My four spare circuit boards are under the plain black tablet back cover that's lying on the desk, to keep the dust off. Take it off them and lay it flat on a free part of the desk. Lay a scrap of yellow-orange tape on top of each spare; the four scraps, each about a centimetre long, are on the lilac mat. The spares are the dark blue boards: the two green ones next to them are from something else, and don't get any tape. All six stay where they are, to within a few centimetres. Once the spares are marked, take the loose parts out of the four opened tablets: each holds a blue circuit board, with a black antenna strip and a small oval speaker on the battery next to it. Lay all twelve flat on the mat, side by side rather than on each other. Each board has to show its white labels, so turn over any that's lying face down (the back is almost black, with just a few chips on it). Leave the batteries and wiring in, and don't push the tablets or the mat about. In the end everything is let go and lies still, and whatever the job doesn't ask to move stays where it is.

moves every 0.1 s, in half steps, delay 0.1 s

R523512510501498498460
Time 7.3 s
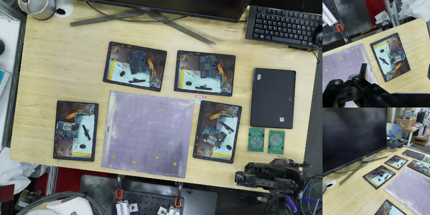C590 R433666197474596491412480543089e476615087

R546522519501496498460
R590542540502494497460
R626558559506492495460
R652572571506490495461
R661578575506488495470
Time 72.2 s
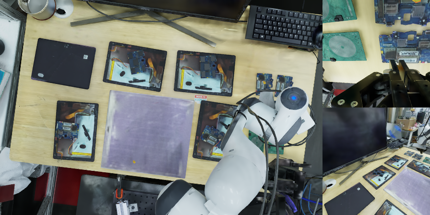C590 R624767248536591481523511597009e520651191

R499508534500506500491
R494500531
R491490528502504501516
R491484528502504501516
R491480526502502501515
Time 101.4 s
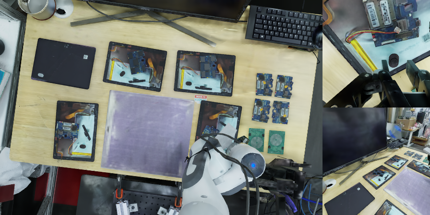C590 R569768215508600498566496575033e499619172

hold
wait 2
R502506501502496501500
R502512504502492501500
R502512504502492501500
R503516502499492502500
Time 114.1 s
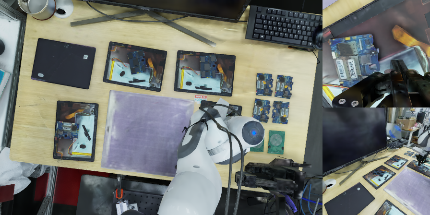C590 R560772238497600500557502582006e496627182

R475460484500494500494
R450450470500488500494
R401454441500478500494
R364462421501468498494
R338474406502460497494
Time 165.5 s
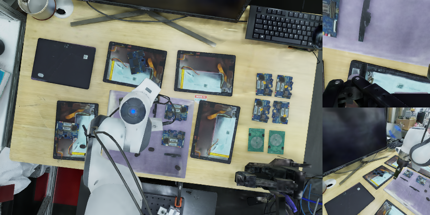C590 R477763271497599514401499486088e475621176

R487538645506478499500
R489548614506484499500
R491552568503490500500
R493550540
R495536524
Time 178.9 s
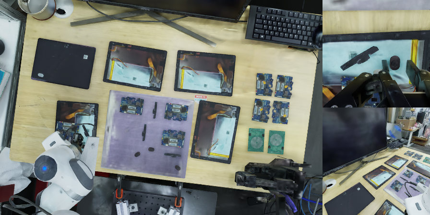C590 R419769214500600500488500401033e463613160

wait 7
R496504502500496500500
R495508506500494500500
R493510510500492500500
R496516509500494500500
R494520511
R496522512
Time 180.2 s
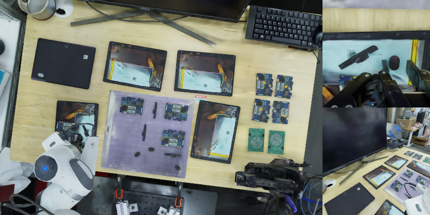C590 R418770213500600500490500400033e463614161

R496522512
R496524512
R496522512
R500500500500500500500
hold
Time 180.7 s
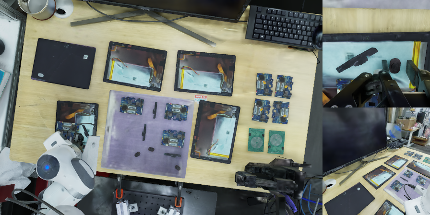C590 R418772213500600499490499400033e462615163

R500498500
hold
R500498500500500500467
R498498499500500500467
R500500497500500500470
R501500496498500499480
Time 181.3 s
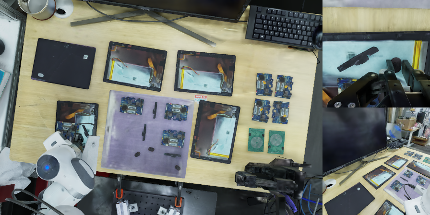C590 R418772213499600500490500400015e462615163

R502500497498500499485
R502500497498500499485
R503500500498500499485
hold
hold
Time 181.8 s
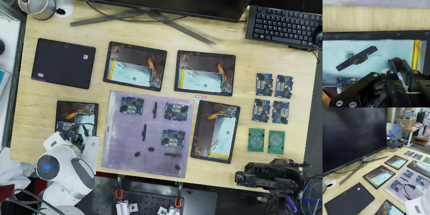C590 R418772213499600499490499400015e462615162

hold
R503486500
R503472500
R528460496500508497490
R552448494501516498490
R602450484503530500490
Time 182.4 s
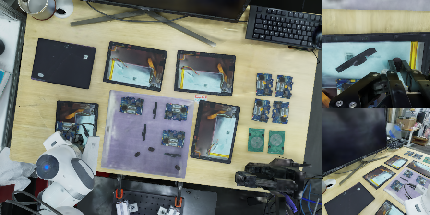C590 R420770213500600498488498401015e465613160

R640458473503540500490
R669468464503546500490
R682474461504550501490
R684478465506552502490
R681480468509552502490
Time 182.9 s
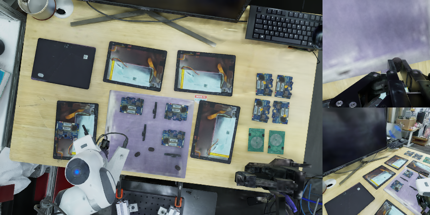C590 R450767207501600495459496409015e472608150

R676482472510552503490
R672484471510552503490
R648490476510544503490
R626494482510538503490
R589506491510528500490
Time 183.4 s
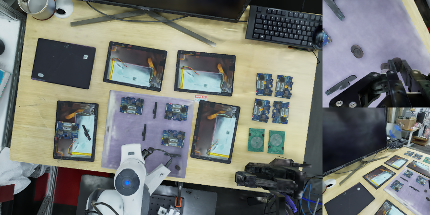C590 R481767200500600496433497426015e479606144

R560516500510520500490
R532522504507510500490
R517528508507504500490
R510526510
R506524512
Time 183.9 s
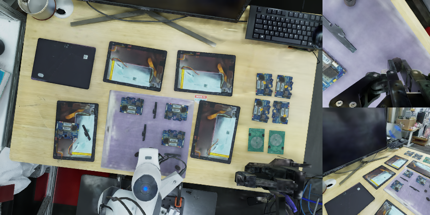C590 R488770198499600498427498432015e481606146

R506516515506500499518
R504510518506498499518
R503504522507498498518
R503500522505498496509
R503486520505500496500
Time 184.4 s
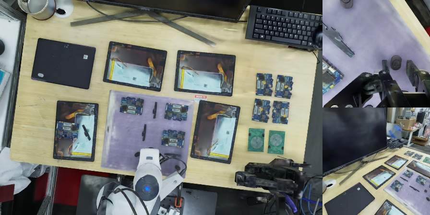C590 R488772198499600497427497432033e481607149

R504472518505500496500
R479460524506506499500
R453450530504510501500
R406454542503516502500
R370462557502518501500
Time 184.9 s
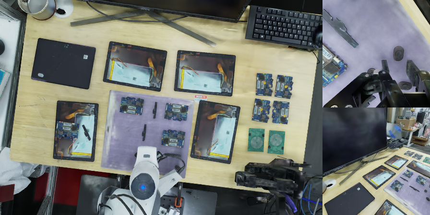C590 R484768202500600499425500434033e480607147

R344474565502520501500
R333484570500522500500
R335494571498524499500
R336502572496526499500
R338508573496526499500
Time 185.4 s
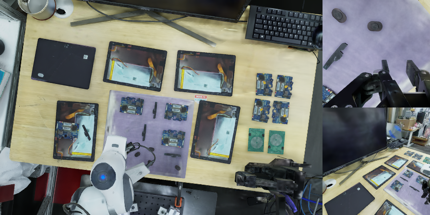C590 R454763214500600502418501443033e474607148

R338512576496526499500
R349516572496524499500
R363520567496522499500e463542587
R402526551494518498500e471538576
R434532538494514498500
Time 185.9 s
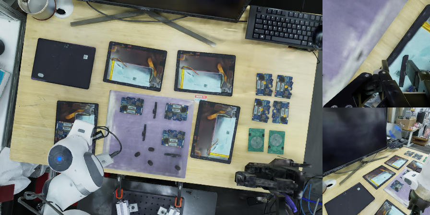C590 R426764225499600502411500455033e467612159

R471532526497510498500
R491528518497506498500
R499518512
R500508513
R502502511
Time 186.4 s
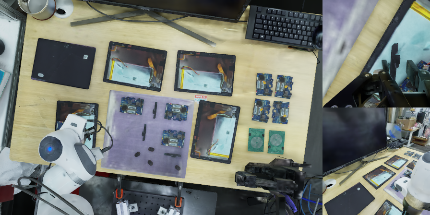C590 R422769227499600499410499457033e465616166

R502500511
R503498510
R503500510
R502500507
R502500504
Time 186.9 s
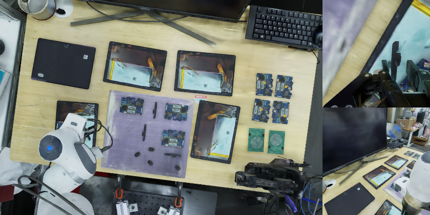C590 R422769228499600500409499458033e465616166

hold
hold
hold
hold
hold
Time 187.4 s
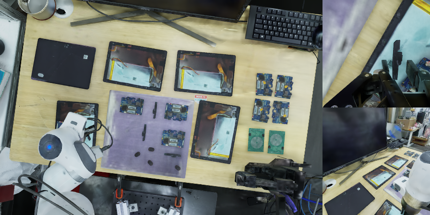C590 R422769228500600500409500458033e465616167

hold
R499506502
R498512503
R498512503
R496516502
R495518504
R493518502
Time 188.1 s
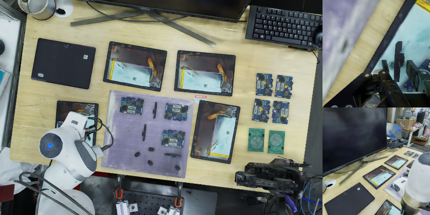C590 R423771228501600499409500458033e464617168

R493520502
R490520503
R490520503
R500500500500500500500
hold
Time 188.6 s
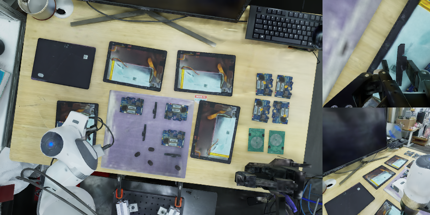C590 R423772228501600498409501458033e464618169

hold
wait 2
R498500499500500500467
R497500500500500500467
R498500499500500500471
R501502498500500500480
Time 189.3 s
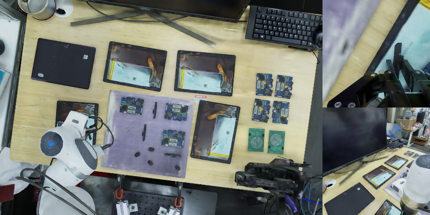C590 R423772229502600498409501458012e464618169

R500502497500500500488
R500502497500500500488
R500488497500500500488
R500474497
R519460484499482502490
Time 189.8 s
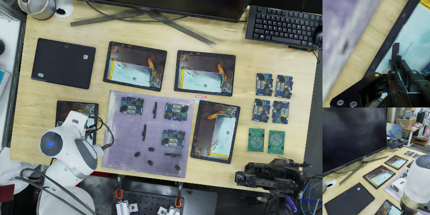C590 R423772229502600498409501458012e464617168

R537448470499464502490
R571450448500432503490
R599458427502410504490
R621468411502396504490
R627474407505388506490
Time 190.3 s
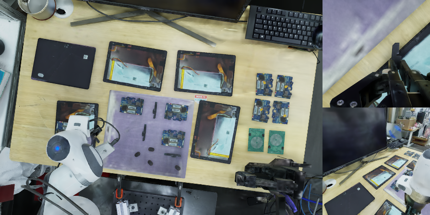C590 R434768222502600495433498426012e469613162

R615482416507396508490
R603488425510404507490
R580498443511426506490
R560508460512444504490
R536514479512464501490
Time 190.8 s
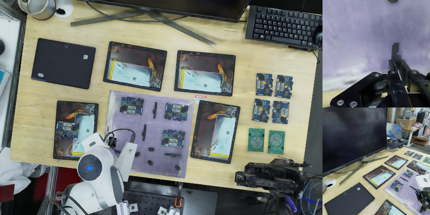C590 R452769208501600495481496402012e473609153

R519518492509480502490
R512518501509488502490
R508518506509492502490
R505514506508496503517
R501510506506498502517
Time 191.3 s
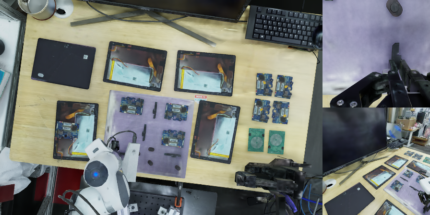C590 R454772207501600497489497401012e474609155

R496504505506500502517
R497498508508500503508
R496482509508500503500
R496468509508500503500
R471458518506500502540
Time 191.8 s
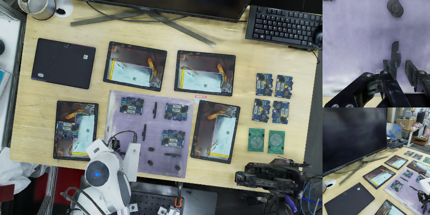C590 R454772207500600497488497401029e474609155

R448448529504498501540
R405454547503496500540
R367462561503498500540
R337476571501498498538
R324490576498500499529
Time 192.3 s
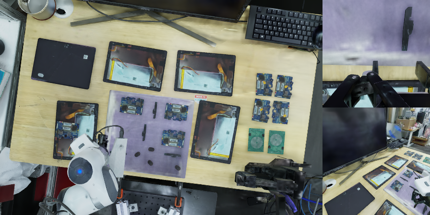C590 R437764215500600501491501400068e471610155

R320506578496500499520
R322518582496500499511
R353538570
R385556561
R433564543
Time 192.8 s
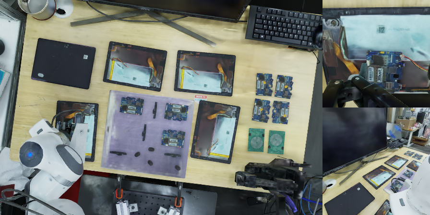C590 R406765227499600501491501400088e464617167

R467562528
R487548518
R493532512
R492514511
R490504510
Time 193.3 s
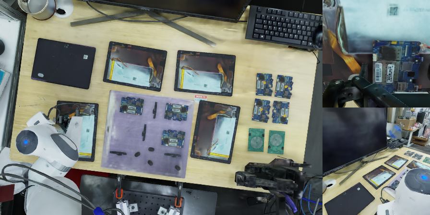C590 R404775229501600498491498400088e460624176

R488498509
R490496507
R491498506
R494498505
R495500504
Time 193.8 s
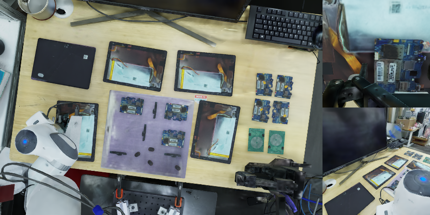C590 R403775230501600499491499400088e459624176

R498500503
hold
hold
hold
hold
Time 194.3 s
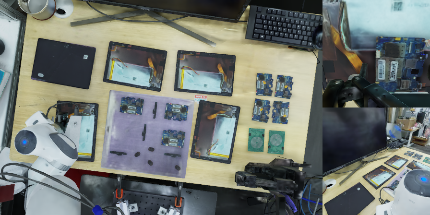C590 R402774231501600500491500400088e459624176

R498500499500500500460
R498500499500500500460
R498500499500500500461
R498500499500500500470
R500500500500500500480
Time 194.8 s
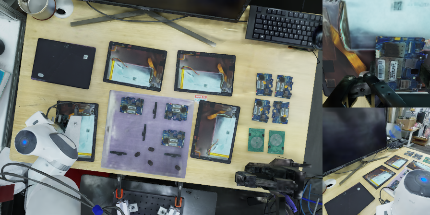C590 R402775230500600500491500400066e459624176

R500500500500500500480
R500488500500500500480
R500478500
R527474498
R555470494
R608472489
R652472481
R679458474
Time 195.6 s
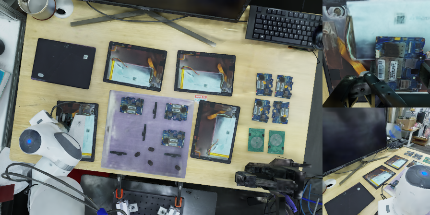C590 R412773232501600500490501401065e463621174

R690444467
R687446460500500503490
R685454456
R662472454
R641486455
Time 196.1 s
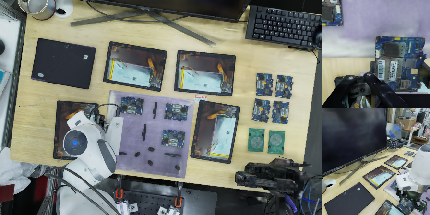C590 R446769230500600500488500401065e475614166

R596504462
R564516471
R536522479
R519524484
R510524490
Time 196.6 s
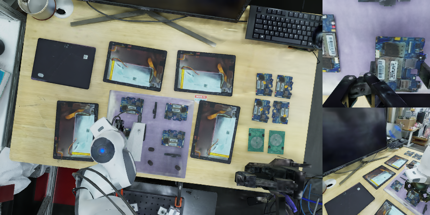C590 R458771226500600500488500401065e479613164

R506522492
R503516492499498502519
R501508496499500502519
R501502496500500500519
R501498498500500500511
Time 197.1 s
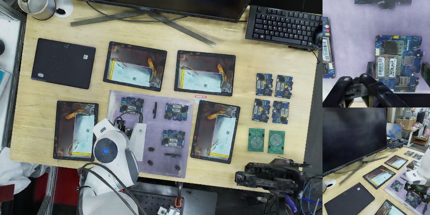C590 R458774225500600500489500401082e479614166

R501470498
R502442497
R506386489
R514340475
R524304455
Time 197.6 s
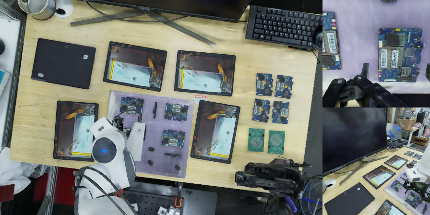C590 R456765227497600500487500401084e477611156

R530288433499496494500
R532290414499496494500
R529298404
R523336410
R517370420
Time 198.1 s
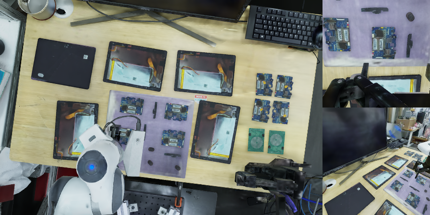C590 R461728220502600500488500401084e471606120

R509426437
R505468454498496506500
R499494464495496506500
R497506470495496506500
R495506474495496506500
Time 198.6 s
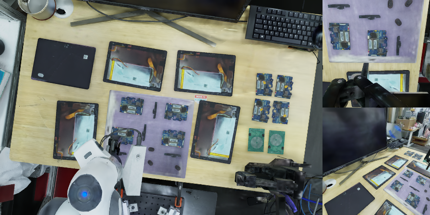C590 R463719216503600502488502401084e470609102

R494504475495496506500
R496500479496496505500
R498498486
R500496493
R502498497
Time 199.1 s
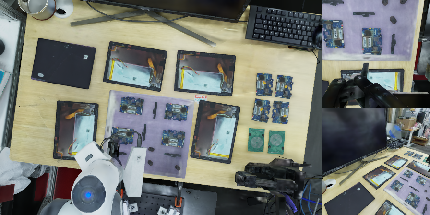C590 R462719212500600500490500401084e470609101

hold
hold
hold
hold
hold
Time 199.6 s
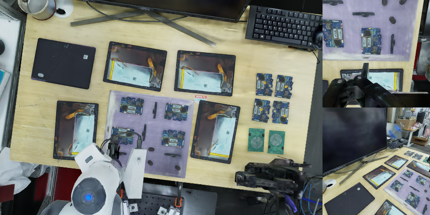C590 R462719212500600500490500401084e470610100

hold
hold
hold
hold
hold
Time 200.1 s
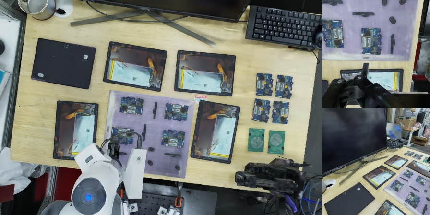C590 R462719212500600500490500401084e470610100

hold
hold
hold
hold
hold
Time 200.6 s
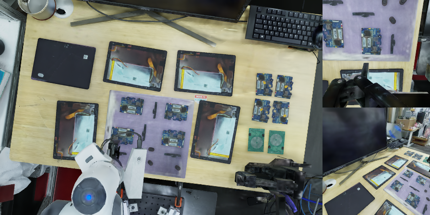C590 R462719212500600500490500401084e470610100

done
